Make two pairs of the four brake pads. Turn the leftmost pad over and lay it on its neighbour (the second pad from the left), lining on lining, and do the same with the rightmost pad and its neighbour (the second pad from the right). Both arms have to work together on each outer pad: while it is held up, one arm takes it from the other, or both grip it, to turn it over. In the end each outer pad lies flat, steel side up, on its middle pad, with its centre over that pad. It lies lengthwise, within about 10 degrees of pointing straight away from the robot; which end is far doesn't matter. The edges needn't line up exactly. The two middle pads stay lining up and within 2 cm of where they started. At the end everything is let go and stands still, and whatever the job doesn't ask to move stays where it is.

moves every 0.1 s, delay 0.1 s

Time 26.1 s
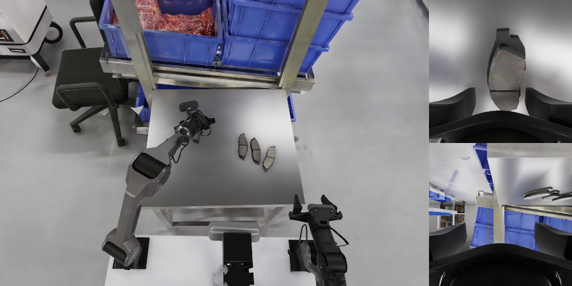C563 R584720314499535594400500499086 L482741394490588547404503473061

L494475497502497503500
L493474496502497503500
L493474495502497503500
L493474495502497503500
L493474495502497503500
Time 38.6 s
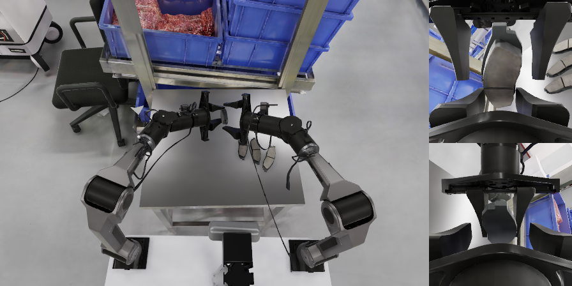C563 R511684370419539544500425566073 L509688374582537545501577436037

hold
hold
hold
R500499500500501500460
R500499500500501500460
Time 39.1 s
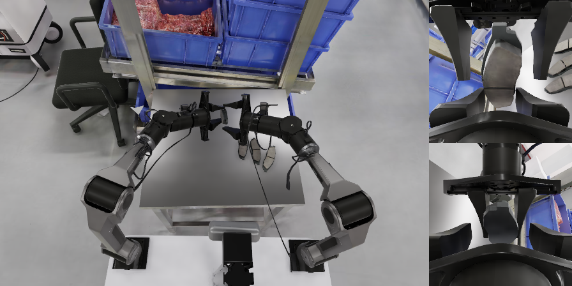C563 R511684369419539544500425566058 L509687374582537545501577436037

R500499500500501500460
R500500500500500500462
R500500500500500500462
R500500500500500500462
L500500500500500500519
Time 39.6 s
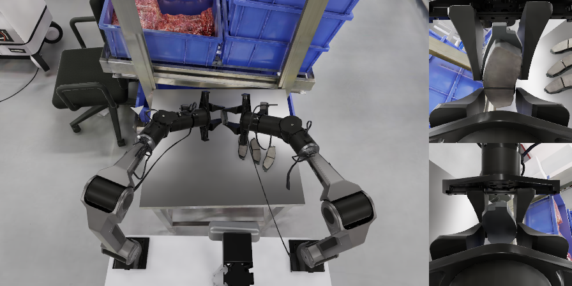C563 R511684369419538544500425566040 L509688374582537545500577436037

L500500500500500500519
L500500500500500500516
R499497499 L499503499
R499495499 L500503499
R499495499 L500504499
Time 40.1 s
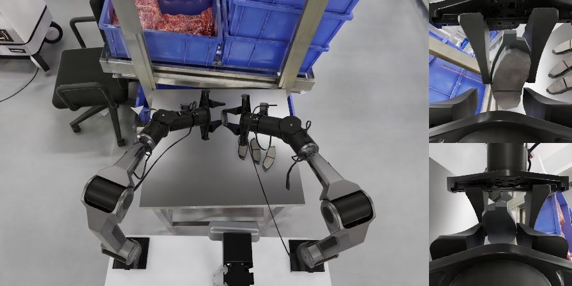C563 R511685370419540543499425566040 L509686374582536545501578437055

R500496500 L500503499
R500496500 L493500497
R500497499 L487497495
R501500500502500498490 L475491498501497500500
R502504500503499495490 L465486503503494500500
R503506500504498493490 L464486506503493500500
R505510500505497490490 L463485511504491500500
R506512501506496487490 L464487513503491500500
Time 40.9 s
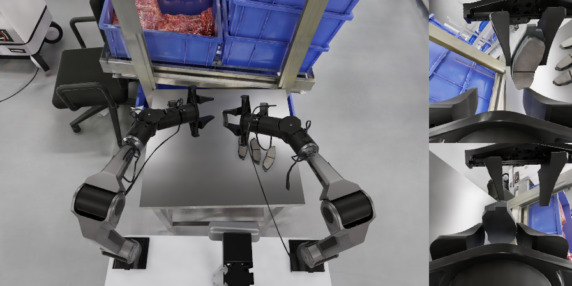C563 R512687369421543543493424565040 L497678376579532552507580441055

R506513501507496486490 L463488516503490500500
R504510502506497489490 L472492513502492500500
R504512502505497489490 L472490512503492500500
R505513502506496488490 L468486513504490500500
R506515503507496486490 L463482515505489500500
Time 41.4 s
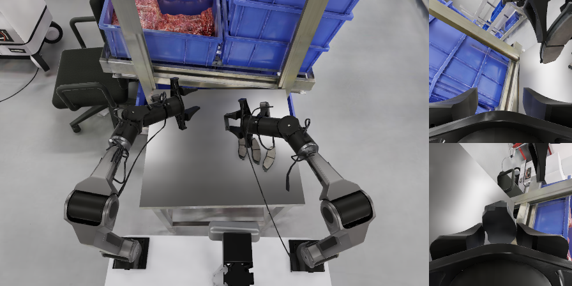C563 R514692368426553541478422559040 L485673380574528562514582445055

R505513504505497488490 L469486514504490500500
R506515504507496486490 L467485514505490500500
R507518505508496484490 L464484514505489500500
R507516505508497485490 L469485512504490500500
R509518507509496482490 L476489510503492500500
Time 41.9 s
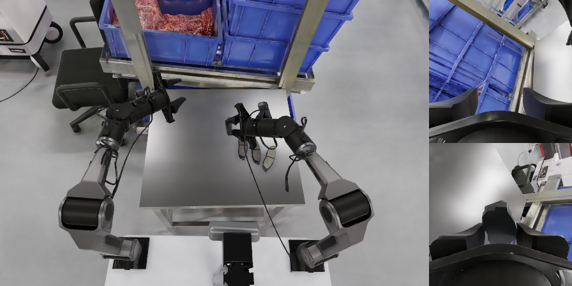C563 R516698367433563539459425551040 L473666383566524571521585452055

R511521509511496480490 L484494509502494500500
R513523510513496477490 L490498507501496501500
R513524511514495476490 L492500507501497501500
R514525512514496476490 L494500507501497500500
R515526513515496476490 L494501506501497501500
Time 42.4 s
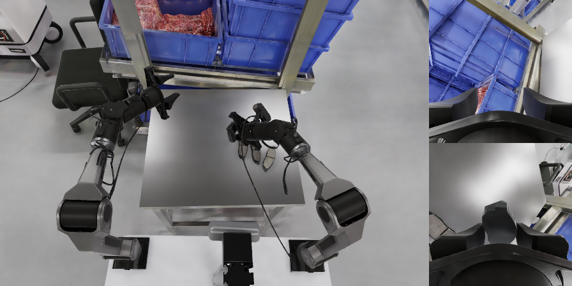C563 R520707366448576539434435538040 L470664384565522573522586454055

R515525513515495476490 L495501506501497501500
R514524514516495476490 L495501506
R514522515517494476490 L496501505
R513521516518493477490 L497501504
R513520516518492476490 L498501503
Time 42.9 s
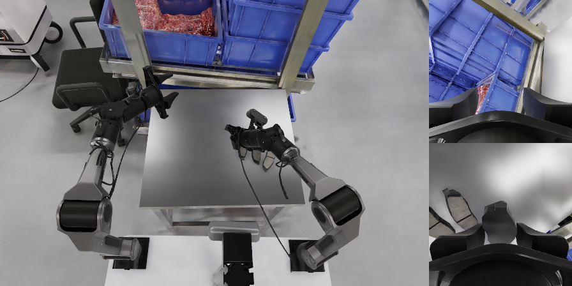C563 R524717366468584543415454527040 L469664385563522574523586455055

R511519516518491476490 L499501502
R510518516518491477490 L500502502
R508515515517490479490 L500502501
R504510514515491484490 L500502501
R502507513514491486490 L500502501
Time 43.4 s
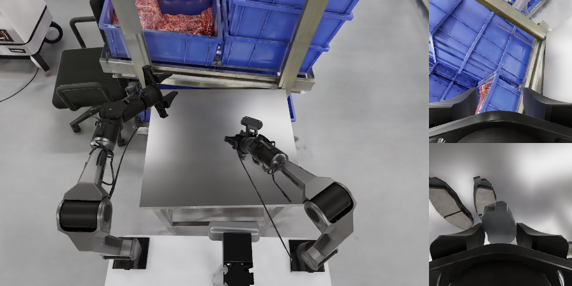C563 R530727367491584553403481515040 L469664385563522575523587456055

R500506512512491488490 L500502501
R500505511511490489490
R500505509510490489490
R499504508509491490490
R499504508508491490490
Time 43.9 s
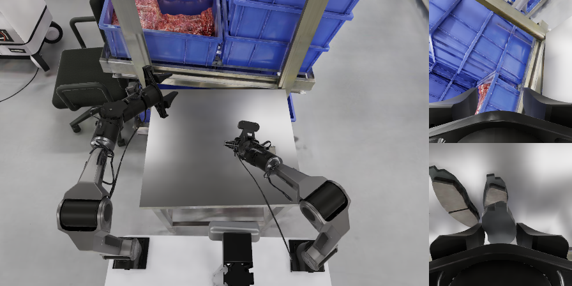C563 R532730368498581558401490510040 L469664386563522575523586455055

R499505508508491489490
R499503507507491491490
R499501506506492493490
R499499506505493495490
R498498506505493495490
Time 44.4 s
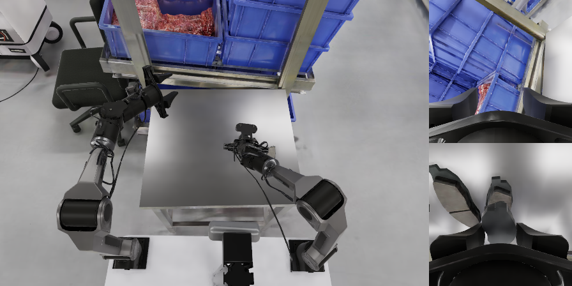C563 R532732369501579561400496507040 L469664386563522575523586455055

R498498506505493495490
R498498506505493495490
R498498505504494496490
R499498504503496497490
R500498503502497497490
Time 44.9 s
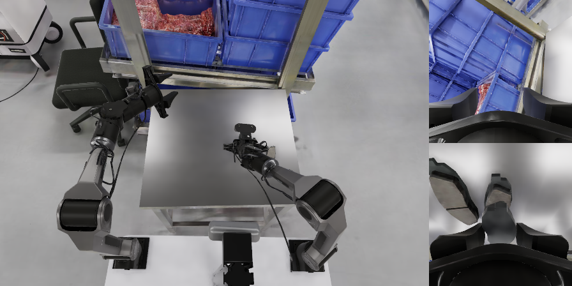C563 R532732370500577564400498502040 L469664386563522575523586455055

R501499502
hold
hold
hold
hold
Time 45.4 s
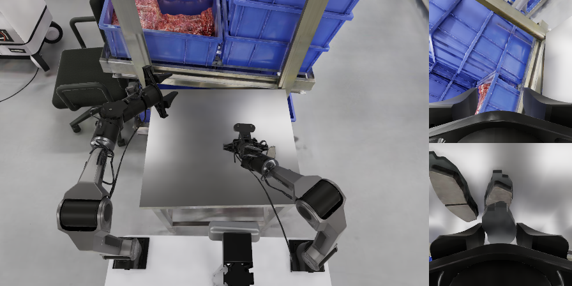C563 R532732370500577564400499501040 L469664386563522575523586455055

R501504500
R502508500
R502512500
R502515500499501500490
R502512501
R502508501
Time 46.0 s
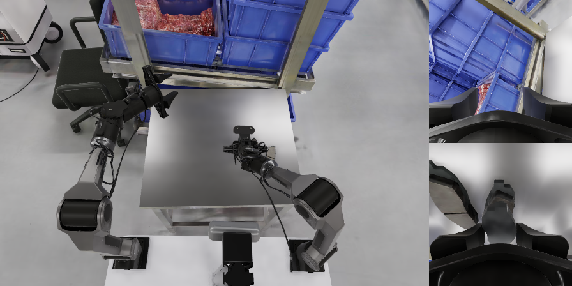C563 R532736370500577564400500500040 L469664386563522575523586455055

R502503501500501500514
R502501501500501500509
R503501500500502500507
R503501500
R503501499
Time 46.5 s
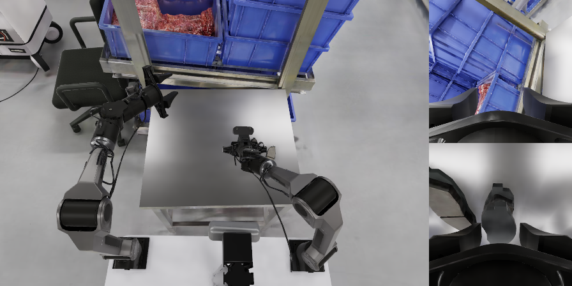C563 R531736370500577564400500499048 L469664386563522575523586455055

R503502499
R502497499
R502492499
R508485500498503499500
R514478500497505499500
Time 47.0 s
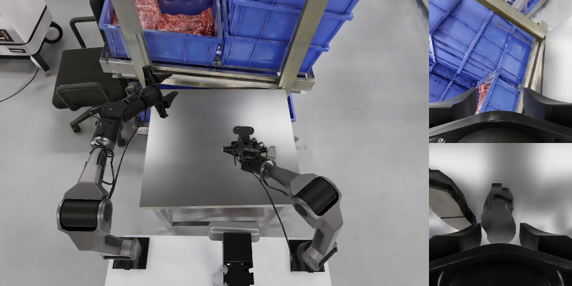C563 R531735370500577564400500500048 L469664386563522575523586455055

R527478500494509499500
R539482499491513500500
R545491496488516501500
R546498493487517502500
R535501493489513502500
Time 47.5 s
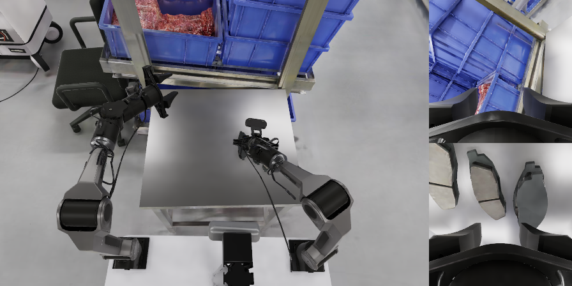C563 R544729370510583555401501516048 L469664386563522575523586455055

R529503491489511503500
R524503491490509503500
R522504491490508504500
R516503493493506503500
R512504494494505503500
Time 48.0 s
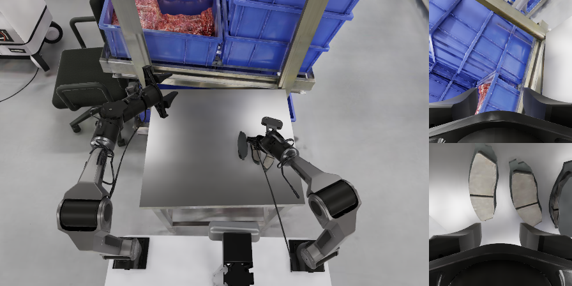C563 R557731366515591539405502532048 L469664386563522575523586455055

R509505494495504503500
R508506495495504503500
R507507495496503503500
R506507495496503502500
R505509495497502502500
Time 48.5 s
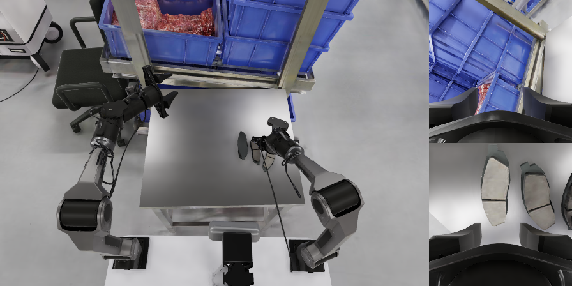C563 R560732365514593535407501537048 L469664386563522575523586455055

R504511495497501502500
R503512495497501501500
R500509498
R499507499
R499507499
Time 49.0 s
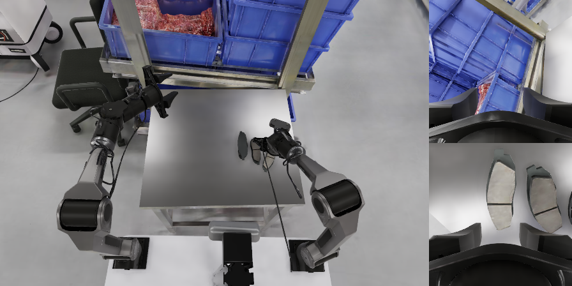C563 R561733364515593533408501538048 L469664386563522575523586455055

R499507499
R499507499
R499507499
R500505499
R500503499
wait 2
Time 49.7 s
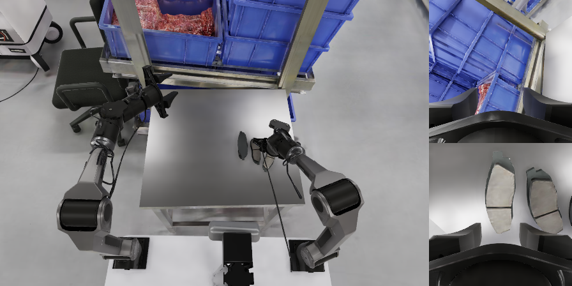C563 R561735364514594532408501538048 L469664386563522575523586455055

hold
R500503500
R500506500
R500508500500499501500
R500508500
R500508500
R499508500
R499508500
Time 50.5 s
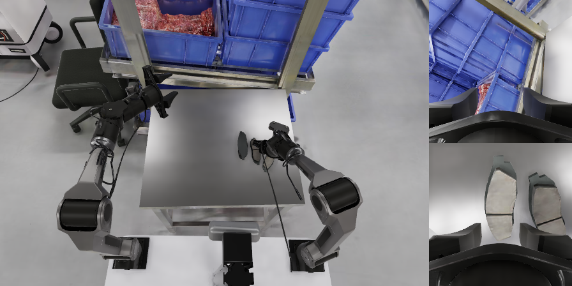C563 R561738363513594531407500537048 L469664386563522575523586455055

R500508500
R500508501
R500508501
R500508501
R500508501
